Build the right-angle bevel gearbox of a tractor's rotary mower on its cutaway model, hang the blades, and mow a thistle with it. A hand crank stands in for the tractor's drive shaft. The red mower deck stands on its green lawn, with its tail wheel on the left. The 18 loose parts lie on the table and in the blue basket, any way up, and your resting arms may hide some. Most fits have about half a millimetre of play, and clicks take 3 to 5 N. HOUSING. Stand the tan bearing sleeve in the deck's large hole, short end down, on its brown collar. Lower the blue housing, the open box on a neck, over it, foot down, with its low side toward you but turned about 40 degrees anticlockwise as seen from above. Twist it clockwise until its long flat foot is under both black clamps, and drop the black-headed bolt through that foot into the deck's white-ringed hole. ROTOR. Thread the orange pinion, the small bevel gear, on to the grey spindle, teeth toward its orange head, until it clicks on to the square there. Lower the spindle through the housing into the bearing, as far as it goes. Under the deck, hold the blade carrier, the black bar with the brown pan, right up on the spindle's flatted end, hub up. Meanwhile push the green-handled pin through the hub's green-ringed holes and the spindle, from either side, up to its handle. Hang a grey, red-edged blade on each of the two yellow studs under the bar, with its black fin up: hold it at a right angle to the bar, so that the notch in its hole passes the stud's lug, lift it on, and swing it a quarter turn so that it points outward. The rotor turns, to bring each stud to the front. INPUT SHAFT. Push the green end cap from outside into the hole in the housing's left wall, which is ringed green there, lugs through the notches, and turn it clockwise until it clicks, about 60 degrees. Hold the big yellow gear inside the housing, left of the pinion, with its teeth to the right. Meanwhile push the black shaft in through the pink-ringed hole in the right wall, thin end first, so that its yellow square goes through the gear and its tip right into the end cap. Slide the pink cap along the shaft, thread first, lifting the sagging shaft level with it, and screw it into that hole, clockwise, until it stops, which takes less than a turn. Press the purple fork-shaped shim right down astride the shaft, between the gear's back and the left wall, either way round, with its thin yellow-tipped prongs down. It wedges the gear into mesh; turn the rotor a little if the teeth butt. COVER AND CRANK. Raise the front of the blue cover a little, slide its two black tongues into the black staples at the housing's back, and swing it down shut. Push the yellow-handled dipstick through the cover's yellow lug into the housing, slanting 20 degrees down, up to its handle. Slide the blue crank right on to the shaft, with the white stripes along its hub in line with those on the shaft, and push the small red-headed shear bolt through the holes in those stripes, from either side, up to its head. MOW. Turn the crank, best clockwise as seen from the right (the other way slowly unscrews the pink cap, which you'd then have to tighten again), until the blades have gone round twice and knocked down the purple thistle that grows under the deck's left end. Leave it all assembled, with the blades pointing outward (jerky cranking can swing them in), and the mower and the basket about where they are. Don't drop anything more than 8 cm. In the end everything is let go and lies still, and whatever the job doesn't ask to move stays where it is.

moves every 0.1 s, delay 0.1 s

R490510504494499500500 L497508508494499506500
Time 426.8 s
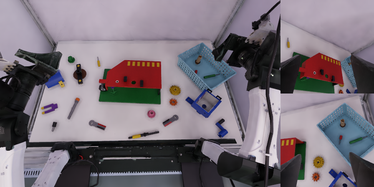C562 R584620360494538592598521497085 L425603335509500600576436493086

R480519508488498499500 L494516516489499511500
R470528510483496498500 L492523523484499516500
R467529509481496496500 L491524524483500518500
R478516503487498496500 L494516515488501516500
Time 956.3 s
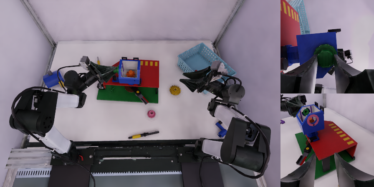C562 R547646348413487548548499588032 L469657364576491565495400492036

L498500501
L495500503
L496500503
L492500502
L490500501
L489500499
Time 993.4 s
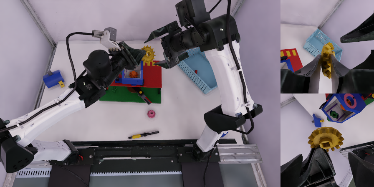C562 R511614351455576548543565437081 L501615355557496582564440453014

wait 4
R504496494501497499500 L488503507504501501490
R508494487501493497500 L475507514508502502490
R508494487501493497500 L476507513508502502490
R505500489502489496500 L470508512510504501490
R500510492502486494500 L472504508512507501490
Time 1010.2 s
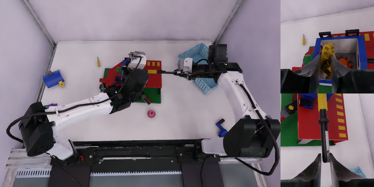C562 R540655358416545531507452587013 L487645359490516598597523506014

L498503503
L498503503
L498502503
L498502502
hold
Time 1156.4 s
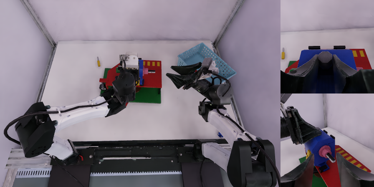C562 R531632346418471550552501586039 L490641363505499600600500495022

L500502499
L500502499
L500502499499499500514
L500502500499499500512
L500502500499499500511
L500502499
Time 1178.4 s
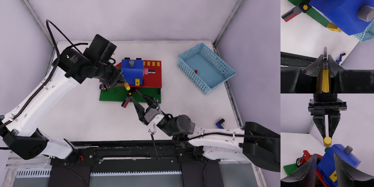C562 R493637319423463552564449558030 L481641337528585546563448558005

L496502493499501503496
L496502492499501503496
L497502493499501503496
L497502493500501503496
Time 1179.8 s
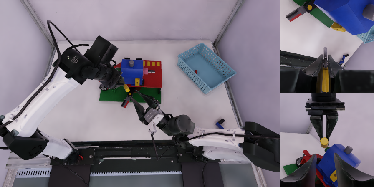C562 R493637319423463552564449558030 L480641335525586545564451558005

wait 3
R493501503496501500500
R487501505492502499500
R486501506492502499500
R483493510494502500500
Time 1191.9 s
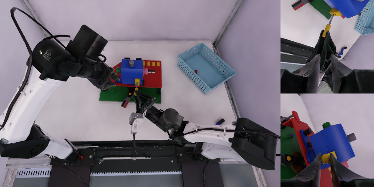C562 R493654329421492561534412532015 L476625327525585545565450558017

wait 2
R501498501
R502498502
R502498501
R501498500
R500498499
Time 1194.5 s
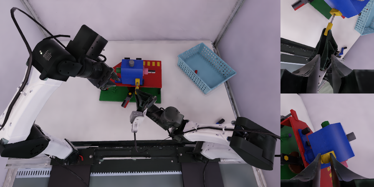C562 R494654331421492561533411532015 L476625327525585545565450558017

hold
hold
hold
hold
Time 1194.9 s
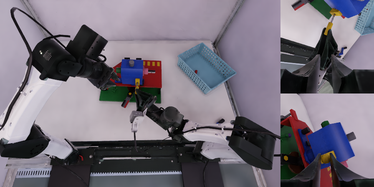C562 R494654331421492561534411531015 L476625327525585545565450558017

R499499503
R499498506500500501490
R498497507
R498496508500499503490
R498495508500499503490
R498494506500499504490
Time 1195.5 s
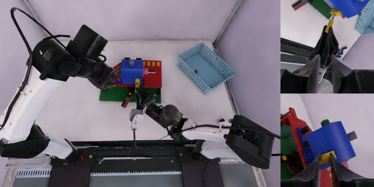C562 R494655334421492561533411531015 L476625327525585545565450558017

R498495505500499503490
R498497505500499503490
R498498505
R499499505
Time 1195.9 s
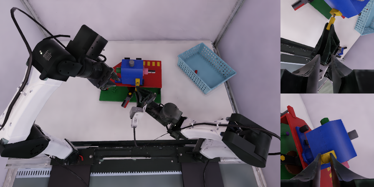C562 R494656336422492562534411532015 L476625327525585545565450558017

R499500505500498501490
R499500505
R500501505
R500502506500499500490
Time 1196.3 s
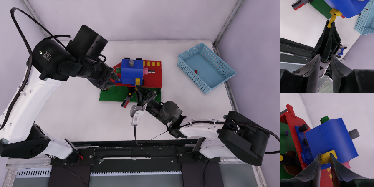C562 R494657338421492561533411532015 L476625327525585545565450558017

R500502506
R499501504
R499501502
R502502504499502500490
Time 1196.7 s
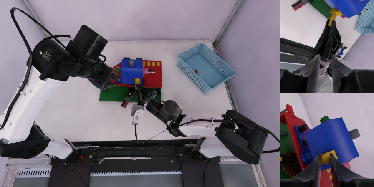C562 R494657339421491560533411531015 L476625327525585545565450558017

R504504506499503499490
R505504507499504499490
R507506509498505499490
R500500500500500500490
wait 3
R501500501500501500514
R501500501500501500511
R501500501500501500510
hold
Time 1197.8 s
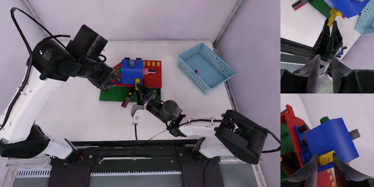C562 R494657339420491560533411531026 L476625327525585545565450558017

hold
hold
R502502496
R503503493499500499500
R504504490
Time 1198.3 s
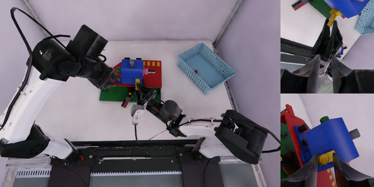C562 R494657339421491561534411531026 L476625327525585545565450558017

R504504490
R506502487
R509503484499499499500
R509505486
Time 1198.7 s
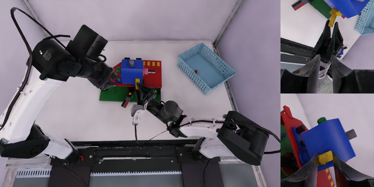C562 R495655338421490561535411530026 L476625327525585545565450558017

R507507489
R505508493
R504508494
R504508494
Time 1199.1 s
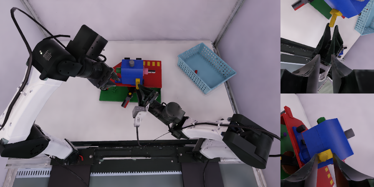C562 R496654336421490560535411531026 L476625327525585545565450558017

R504508494
R503507494
R502505496
R500504498
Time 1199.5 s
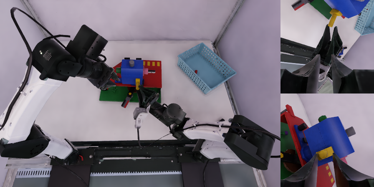C562 R497656335421490560534411531026 L476625327525585545565450558017

R500503500
R500502500
hold
hold
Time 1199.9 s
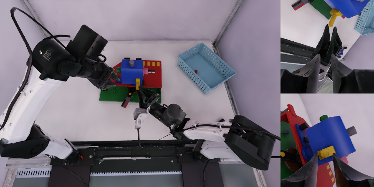C562 R497656335421491561534411532026 L476625327525585545565450558017

hold
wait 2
R510499495500502499500
R521499490500505497500
R532499500498510493500
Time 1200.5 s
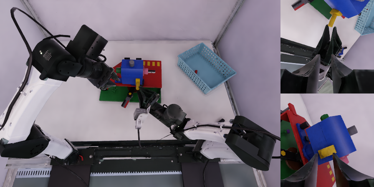C562 R499656333421492561533411532026 L476625327525585545565450558017

R536499514496514490500
R528505521495513489500
R530517524492514485500
R531516523491514484500
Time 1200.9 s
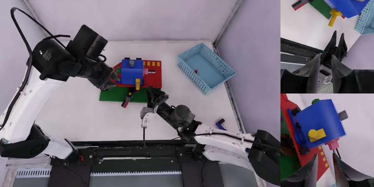C562 R509657336428499570531410531026 L476625327525585545565450558017

R529509519493512487500
R533506519492512488500
R534510517491511487500
R531511516491510488500
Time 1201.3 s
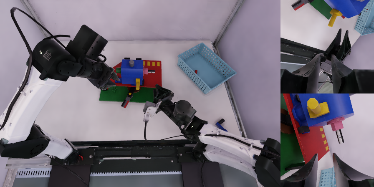C562 R519661341438514578524409535026 L476625327525585545565450558017

R533511515490510488500
R534511514490509489500
R534508514490509490500
R537505513490509491500
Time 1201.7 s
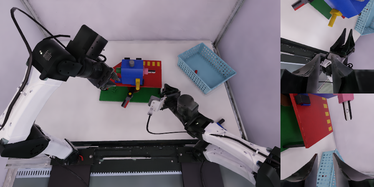C562 R532667346452528583519411541026 L476625327525585545565450558017

R536504512490508492500
R537503511490508492500
R539503510489508493500
R539504507488508494500
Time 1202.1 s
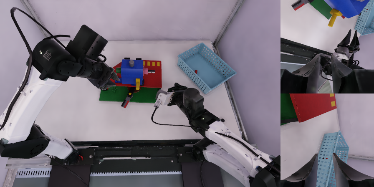C562 R545670349465541585517414548026 L476625327525585545565450558017

R539503506487508495500
R540504504487508497500
R540505501486507498500
R539506500486507499500
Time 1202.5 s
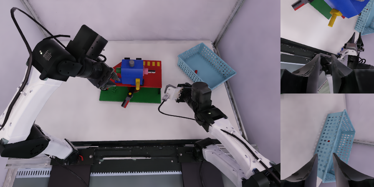C562 R560672350478552583521420556026 L476625327525585545565450558017

R538506497485507501500
R537505495486507502500
R536504494486507503500
R536503490487507505500
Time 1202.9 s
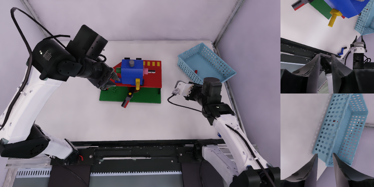C562 R574675349489563577530428563026 L476625327525585545565450558017

R535503487487507506500
R532502486488507507500
R530502483488507508500
R529503481487507510500
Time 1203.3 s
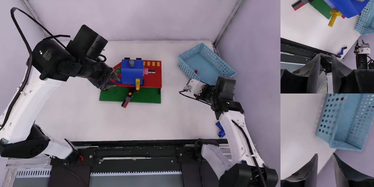C562 R587677345496571570541437566026 L476625327525585545565450558017

R524502482489506510500
R522505479488507511500
R520507475487508512500
R514506480489506510500
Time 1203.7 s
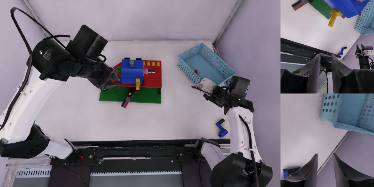C562 R597679338498579562554449567026 L476625327525585545565450558017

R514509476488508510500
R512512474487508511500
R508509479489506509500
R509511476487508509500
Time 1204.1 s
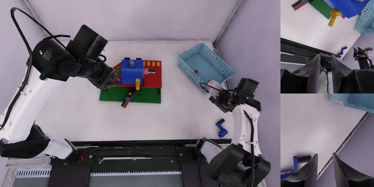C562 R604684329500586551566462564026 L476625327525585545565450558017

R507513473485508509500
R508517467481510510500
R509518464479510509500
R505513470483507507500
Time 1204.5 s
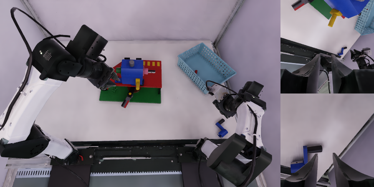C562 R606690321497593537575477563026 L476625327525585545565450558017

R503509474485506506500
R502505477487505505500
R502505479487505505500
R501504481489504505500
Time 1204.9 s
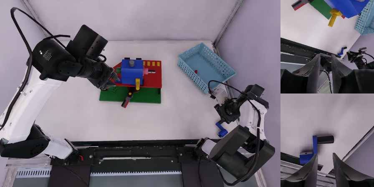C562 R607693314496597525579488561026 L476625327525585545565450558017

R501501486492503504500
R501499488493503504500
R500499489493503504500
R499500488492503505500
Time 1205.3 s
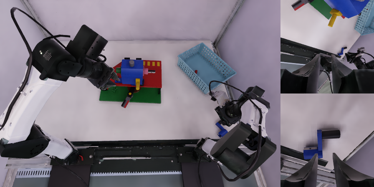C562 R608695311495598520580492559026 L476625327525585545565450558017

R499500488493503505500
R499500488493503505500
R500498490494502504500
R499498493495502503500
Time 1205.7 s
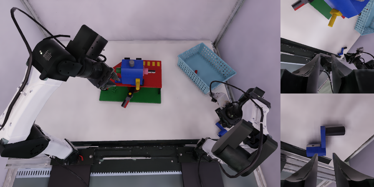C562 R608696308494599515582496558026 L476625327525585545565450558017

R499497495496501503500
R499496497497501503500
R499496497497501503500
R498496498498501503500
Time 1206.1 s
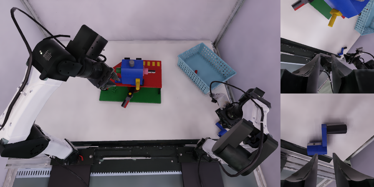C562 R608696307494599513582497557026 L476625327525585545565450558017

R499497498498501503500
R498498498
R498499498
hold
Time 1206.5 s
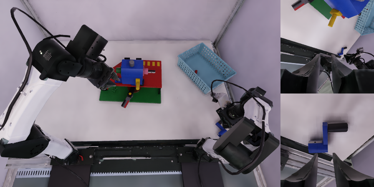C562 R608695307492599511582500557026 L476625327525585545565450558017

hold
hold
hold
hold
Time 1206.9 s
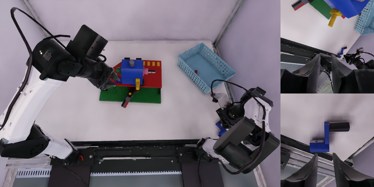C562 R608695307491599511582501557026 L476625327525585545565450558017

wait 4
R498510505502499500500
R497517507503499500500
R495522508503498500500
R494527504
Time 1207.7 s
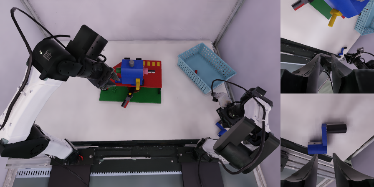C562 R608696308492599514583499556026 L476625327525585545565450558017

R495526502
R497523502500500500500
R498520501
R497518500
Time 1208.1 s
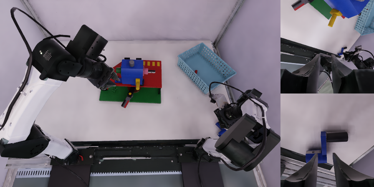C562 R608701309492599515583498556026 L476625327525585545565450558017

R497518499
R496518498
R496519498
R495516497
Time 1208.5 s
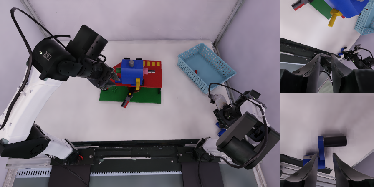C562 R609704310492599515583498556026 L476625327525585545565450558017

R495513497
R494510496
R494509496
R494509496
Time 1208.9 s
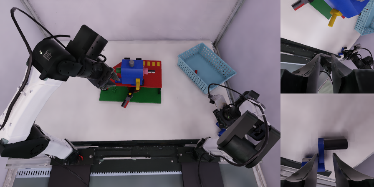C562 R609705310493599516583497556026 L476625327525585545565450558017

R494509496
R494508496
R496505498
R499502499
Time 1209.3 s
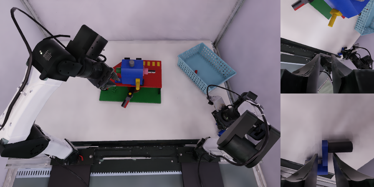C562 R607707309491599514583499556026 L476625327525585545565450558017

hold
hold
hold
R500500499499500500474
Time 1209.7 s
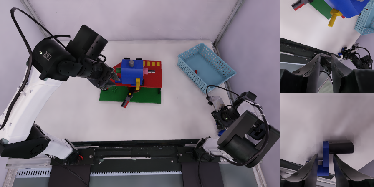C562 R607707309492599514582499557026 L476625327525585545565450558017

R500500499499500500474
R500500499499500500484
R500500499499500500492
R500500499499500500492
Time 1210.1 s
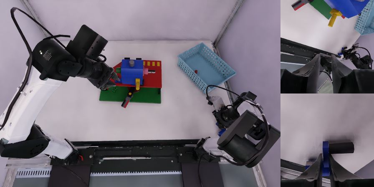C562 R607707309492599514583499556009 L476625327525585545565450558017

R500500499499500500492
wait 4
R500485501 L503505500503506504526
R500470502501500500492 L506510499506512508526
R501468503 L507510499506513509520
R492463511503502502492 L508509498507514509500
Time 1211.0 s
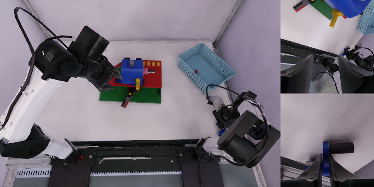C562 R607704309491599513582500557009 L477628326524586545571453553042

R481464517504504506492 L507505499508514509500
R470465520504505510492 L507508499508515511500
R463469523503508513492 L508509497508516512500
R459473523502511514492 L508511498508517513500
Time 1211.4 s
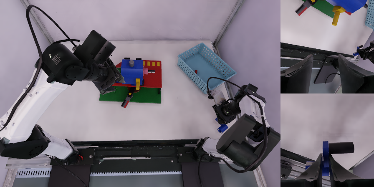C562 R601696314486598515583503556009 L479629325523585547580456540042

R457478523501512514492 L507512498507516513500
R455480521499513515492 L507512499507516513500
R454481519498513515492 L507512499507516514500
R456481518498513515492 L507511499507515513500
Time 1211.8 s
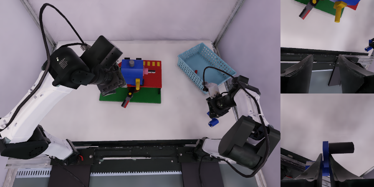C562 R588693320476596515586514550009 L481631323522585549590463524042

R454480516497513515492 L507510499507515513500
R454478515496513515492 L506510499507515513500
R452477514495512516492 L506509499507515513500
R451475511493512516492 L506510498507515513500
